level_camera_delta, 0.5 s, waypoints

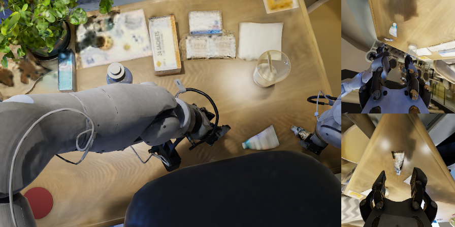R 394 988 98, 14 99 -3, -53 5 -84, 70. L 107 858 110, 57 82 1, -48 32 81, 39. Camera 1059, 0 99 16, 100 0 0

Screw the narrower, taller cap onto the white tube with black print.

R497454505503499502499 L500500500501501500501
